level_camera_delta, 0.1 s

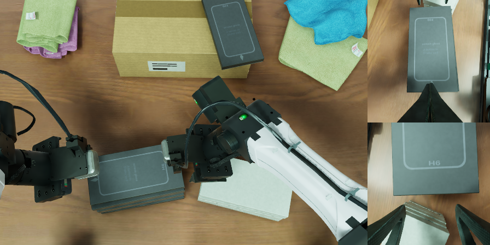R 16 776 195, -45 89 -8, -16 1 99, 61. L -186 716 164, 58 81 12, 16 3 -99, 0. Camera 904, 0 94 35, 100 0 0

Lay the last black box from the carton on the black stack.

R519479509501512503501 L500498498494498510500
